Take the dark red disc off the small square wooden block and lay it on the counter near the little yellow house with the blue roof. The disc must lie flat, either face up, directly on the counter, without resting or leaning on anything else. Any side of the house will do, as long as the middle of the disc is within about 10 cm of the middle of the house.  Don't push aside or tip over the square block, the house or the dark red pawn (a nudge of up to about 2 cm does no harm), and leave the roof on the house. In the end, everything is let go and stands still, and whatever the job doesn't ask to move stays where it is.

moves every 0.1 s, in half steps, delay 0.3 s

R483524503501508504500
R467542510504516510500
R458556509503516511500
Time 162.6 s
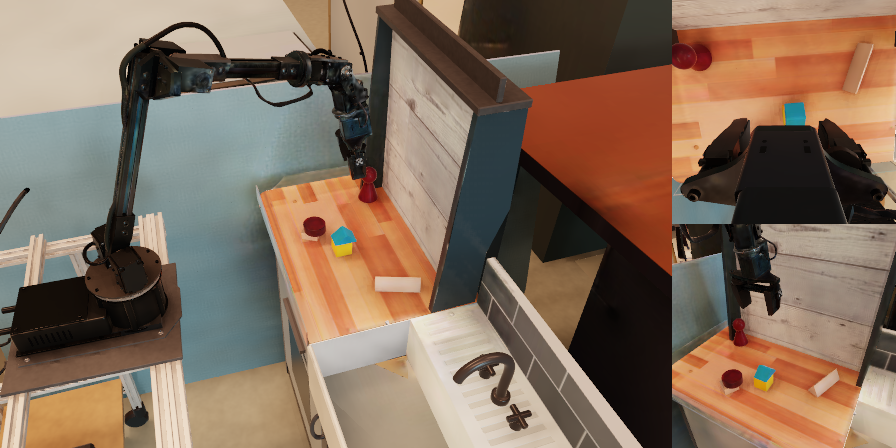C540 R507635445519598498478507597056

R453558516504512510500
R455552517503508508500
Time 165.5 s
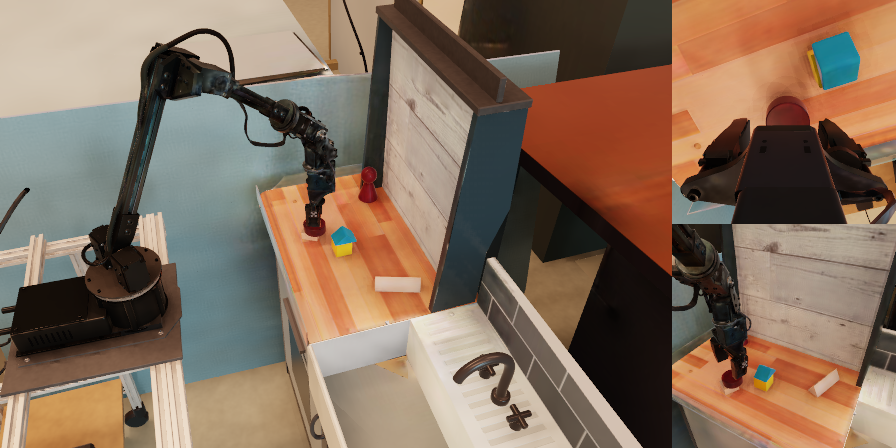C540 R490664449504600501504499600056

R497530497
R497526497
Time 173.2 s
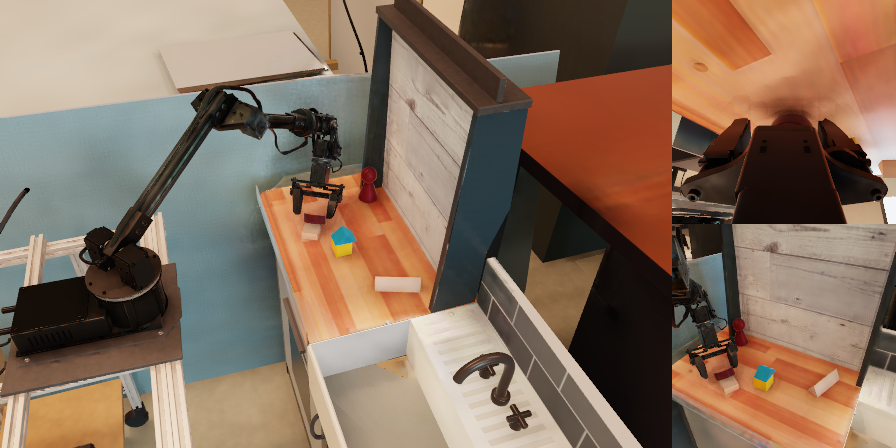C540 R488672457486582445402498521055

R501504496500502497460
R503502497500502500460
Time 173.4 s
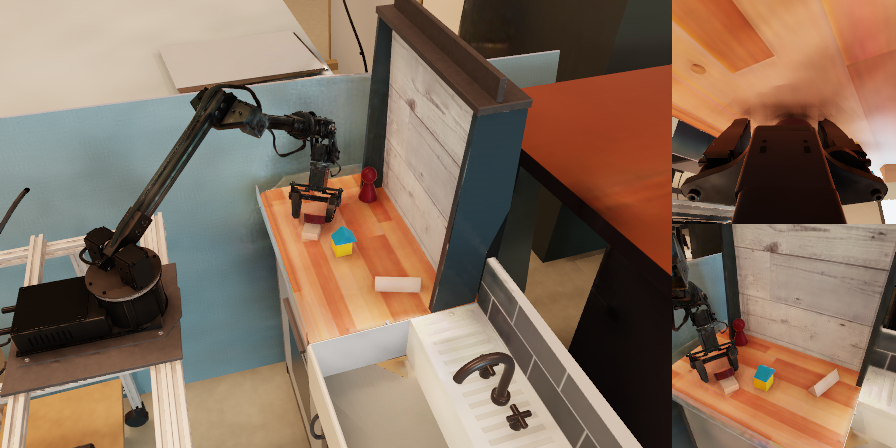C540 R488673456487583445402498520048

R503502497500502500462
R501500499501502499462
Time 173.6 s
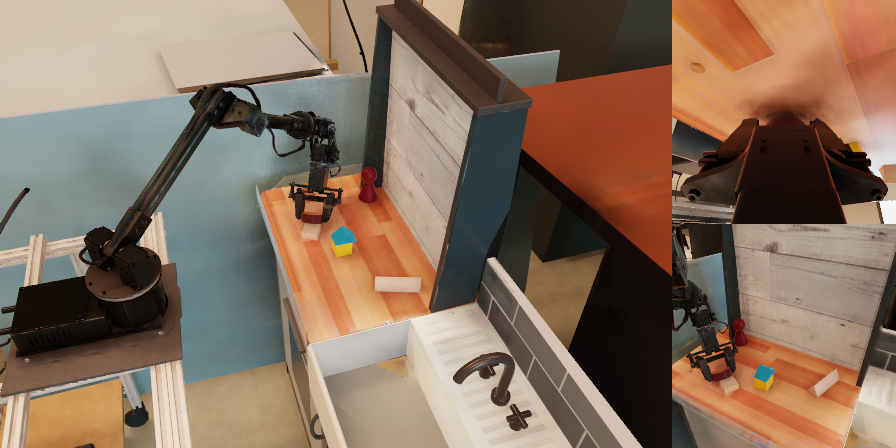C540 R488673456487583445402498520039

R503498500501502499462
R503488497
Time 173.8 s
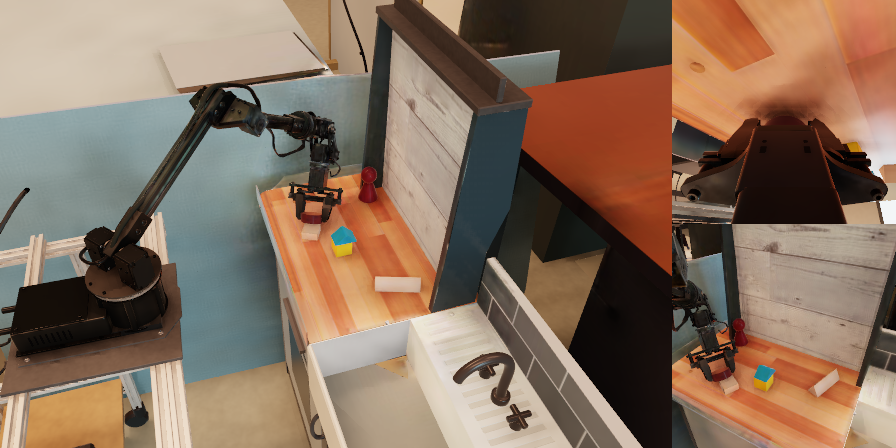C540 R488673456487583445402498520039

R501474499
R507456501517500497490
R511442506533500493490
R510454504524502493490
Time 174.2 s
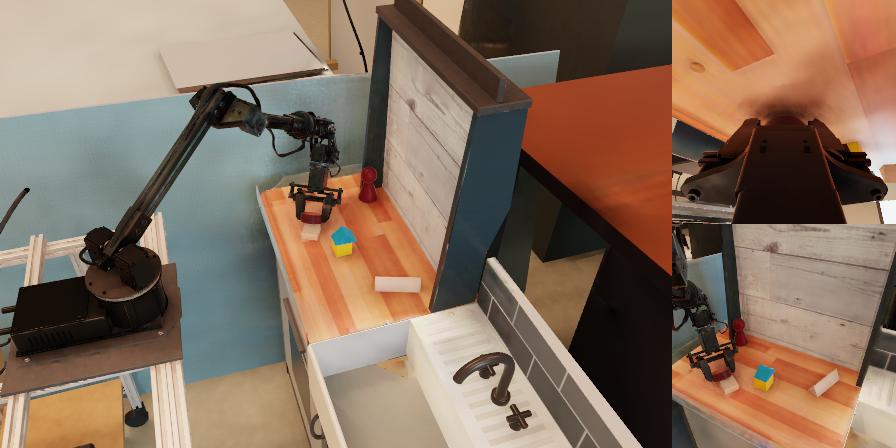C540 R488672456487583445402498520039

R506478500510504499490
R501494501
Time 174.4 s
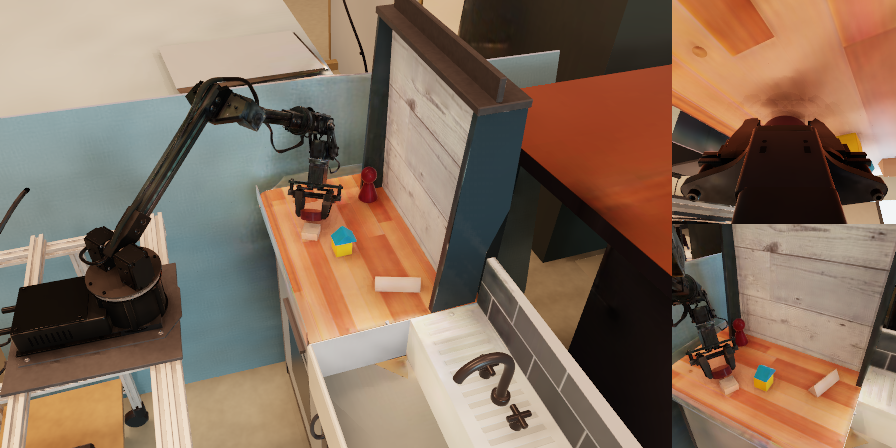C540 R489666456491588454402500520039

hold
hold
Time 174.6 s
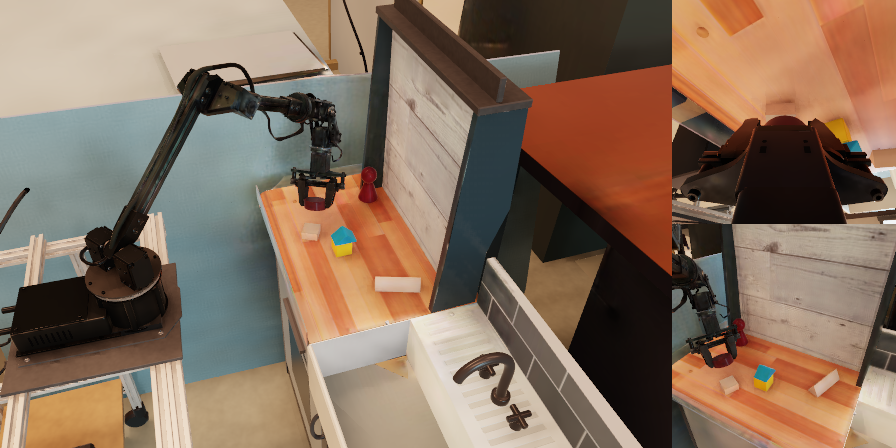C540 R490663456492590457402501521039

R524494499513508496490
R547486496525514491490
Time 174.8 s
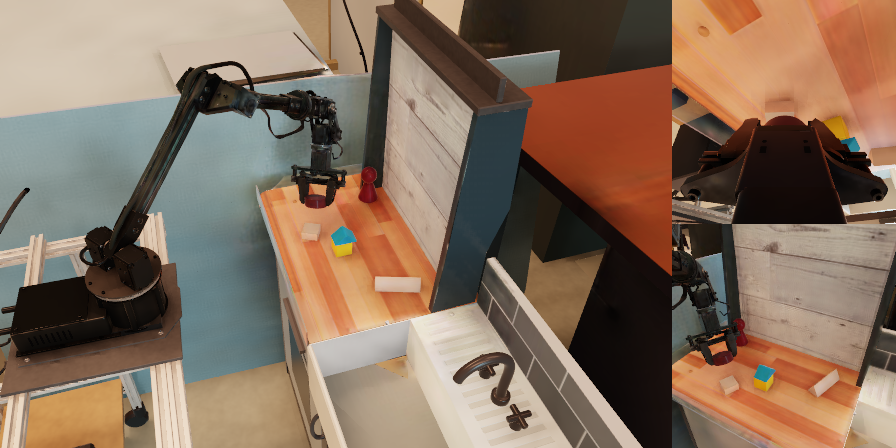C540 R490663456492590457402501521039

R568490489530518490490
R578494484531520489490
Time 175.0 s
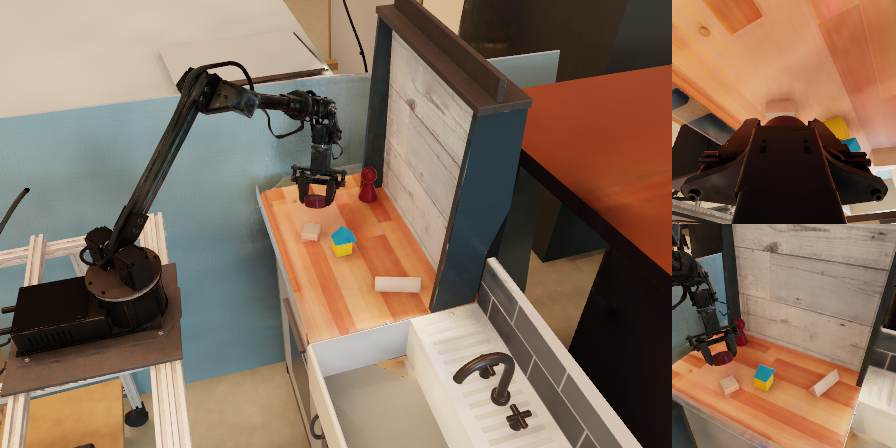C540 R491663457492591460402501522039

R554496489518516493490
R541512490516514493490
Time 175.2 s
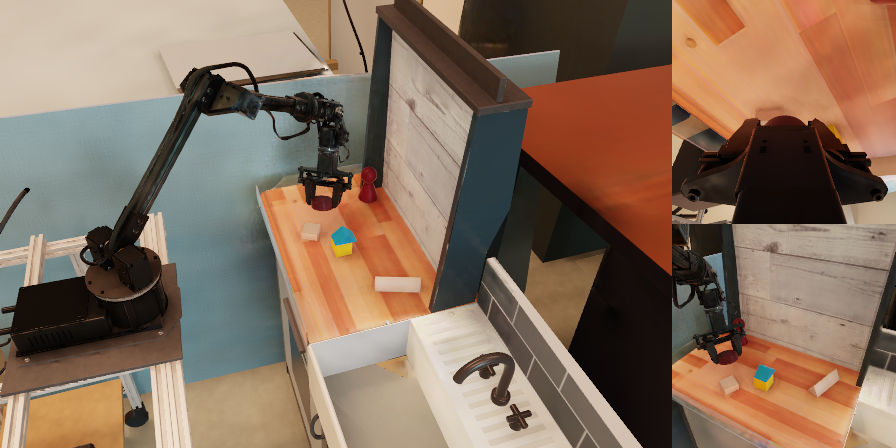C540 R496664455492595469404501527039

R541528499523514491490
R534530497520512494490
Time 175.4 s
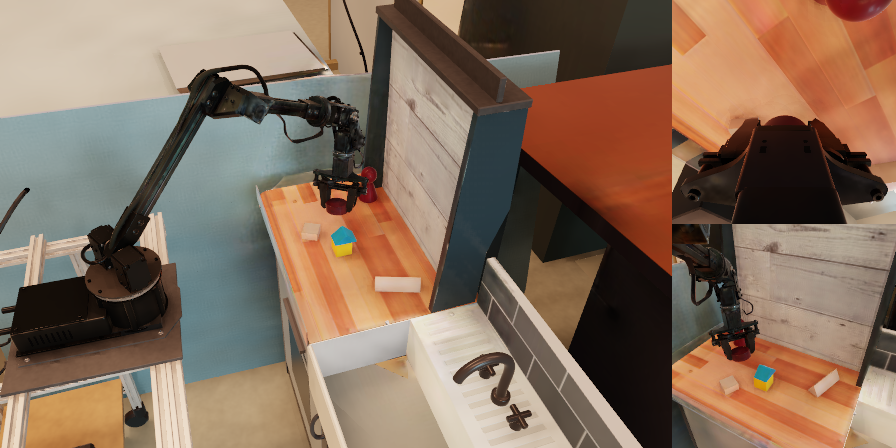C540 R503665452493597478406501535039

R520528497517510494490
R511530497516512493490
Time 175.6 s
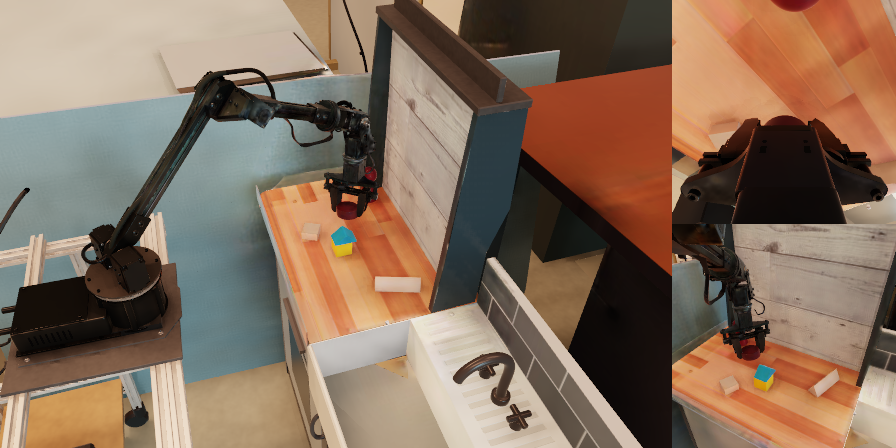C540 R506665454496599486407501537039

R503528494513510496490
R500520497511508497490
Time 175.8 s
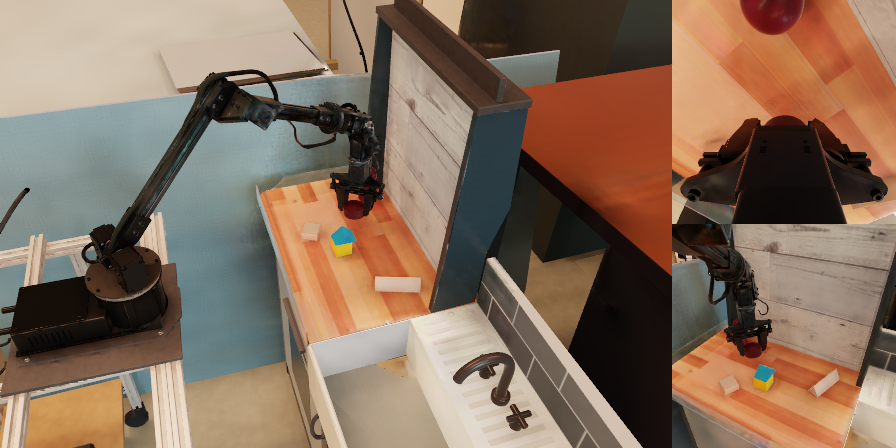C540 R509667455499600494408502540039

R501514499507506499490
R501512499
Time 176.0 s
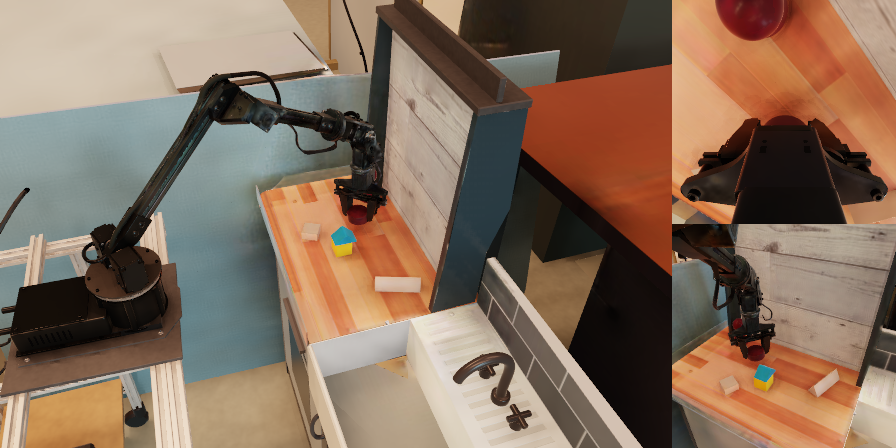C540 R510670455501600498409501542039

R500514500
R500516500
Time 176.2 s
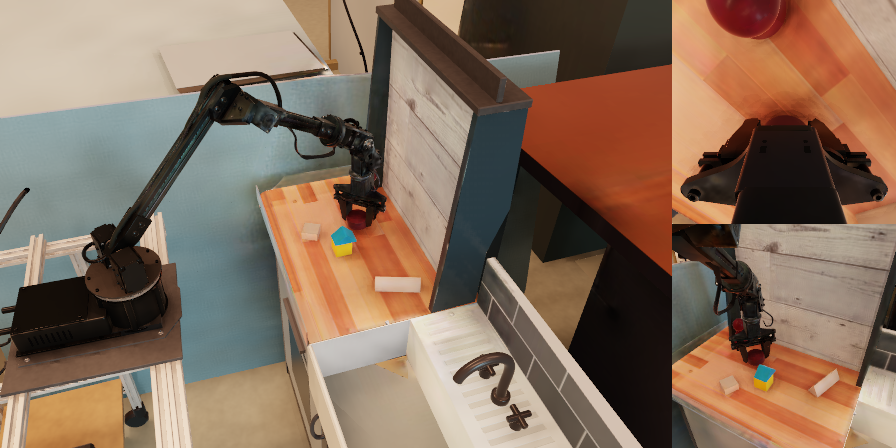C540 R509672454501600501410501544039

R500516500
R500510500
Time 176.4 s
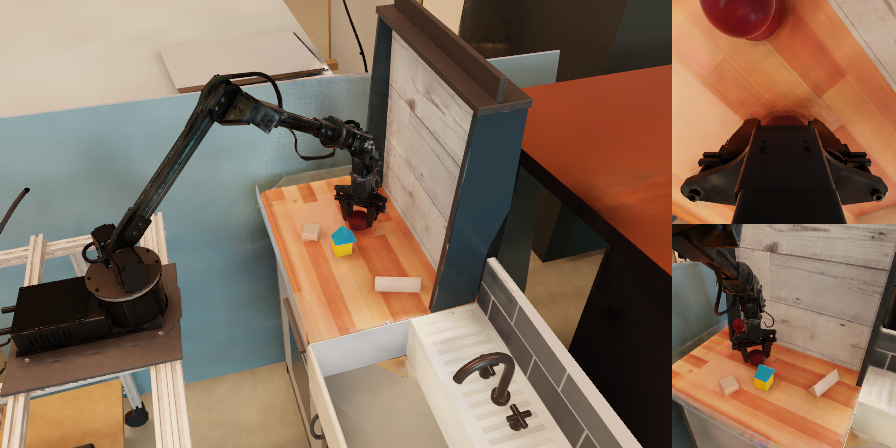C540 R510673454502600501410501544039

R500504500
R499504501
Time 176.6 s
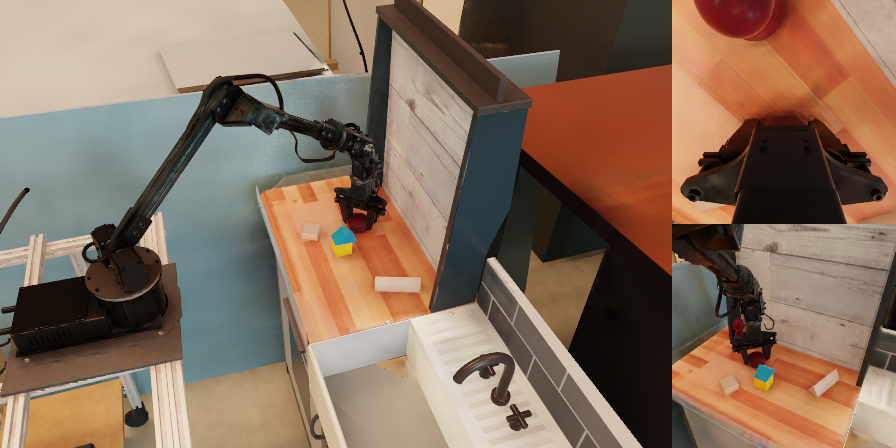C540 R510674454502600501410501544039

R500506500
R501504501
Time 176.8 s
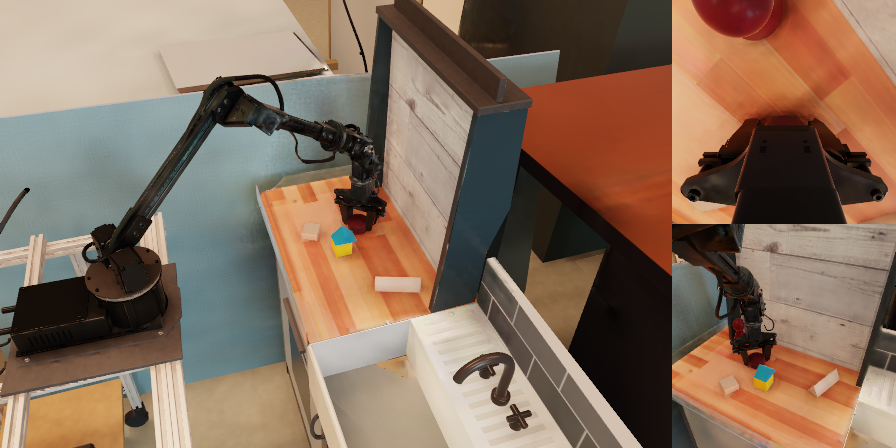C540 R510674454501600502410501544039

R500504500
R500504500
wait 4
R499502501501500499518
R500502500500500500518
R499502499499500501514
hold
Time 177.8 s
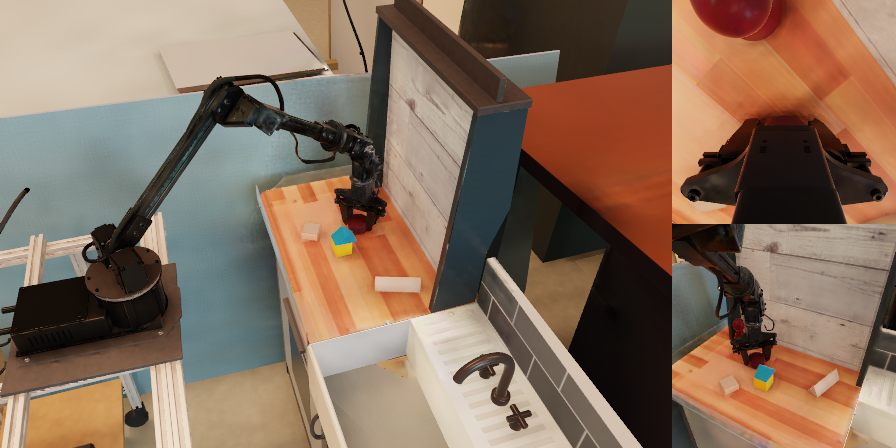C540 R510674455503600503411501545047

hold
hold
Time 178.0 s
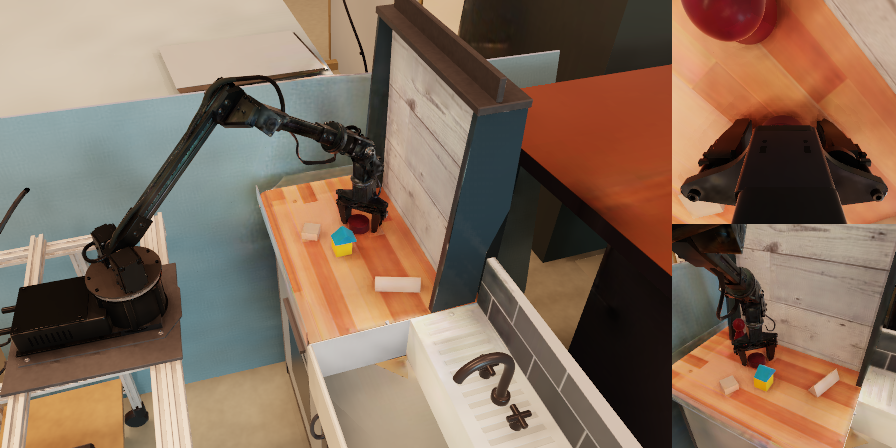C540 R511674454503600503411501545055

hold
R500470500
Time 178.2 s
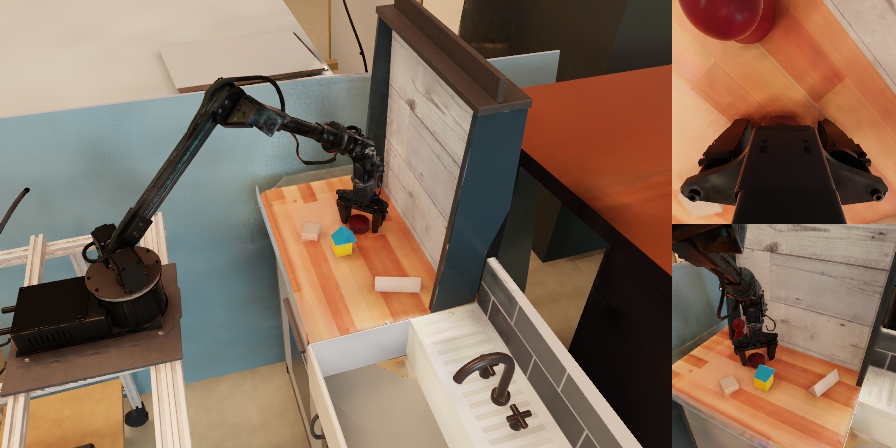C540 R511674454503600503411501545055

R500440500
R503404500
R506380503
R508416506506500494500
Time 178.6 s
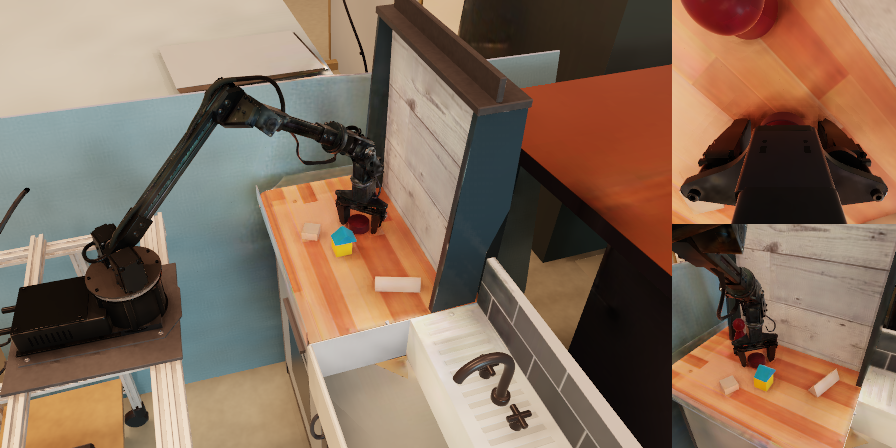C540 R509674453499600500411499545055

R507464504504500496500
R503484503
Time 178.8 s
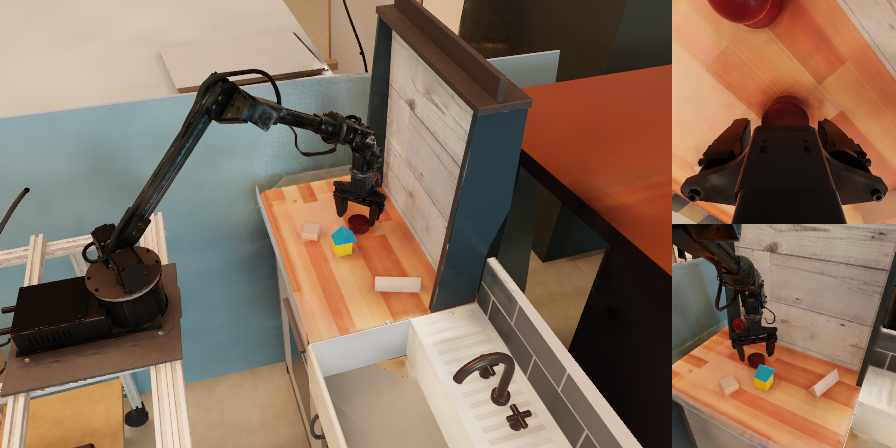C540 R508664453498600499411498545055

R501488504
R501490501
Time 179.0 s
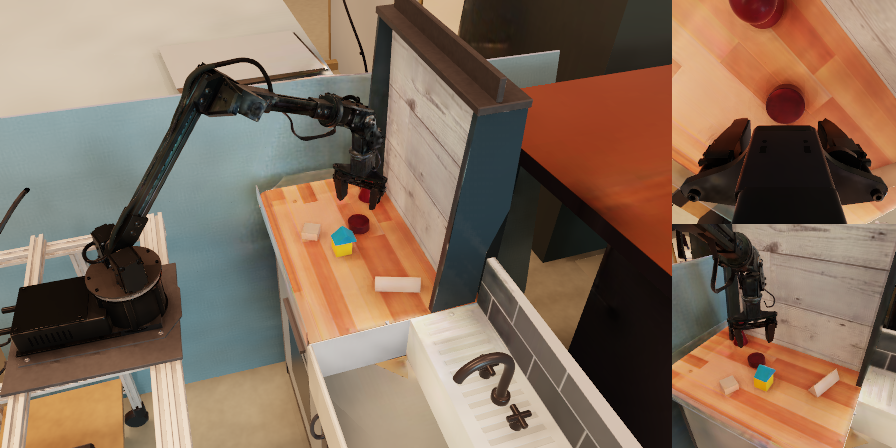C540 R509659453500600501411500545055

R503490503
R503492503
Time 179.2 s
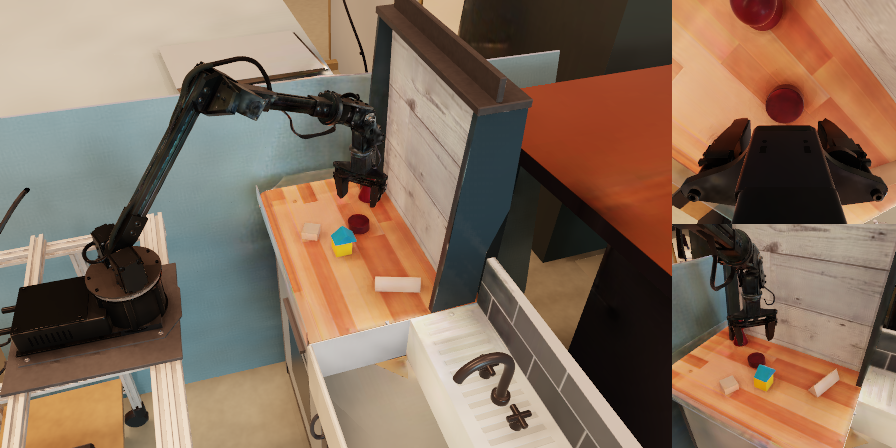C540 R509659453500600501411500545055

R501496501
hold
hold
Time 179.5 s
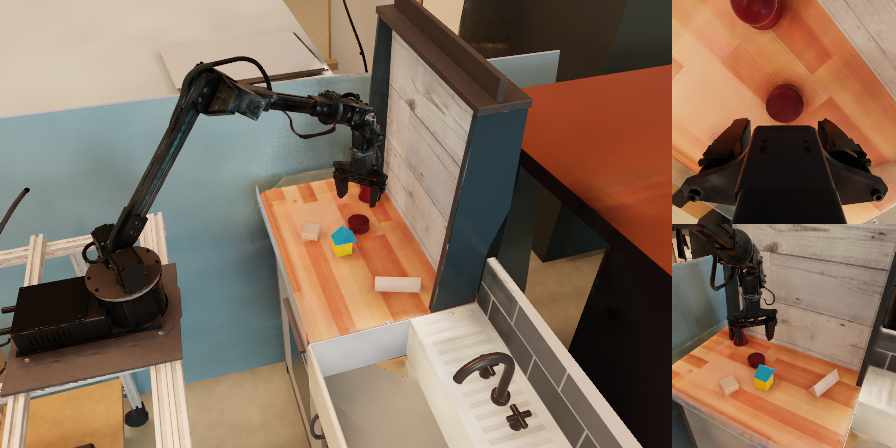C540 R509658453500600501411500545055

hold
hold
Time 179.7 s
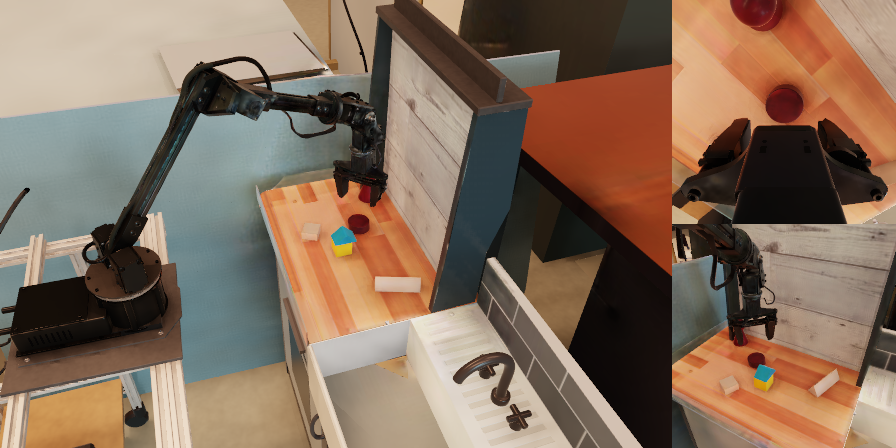C540 R509658453500600501411500545055

hold
hold
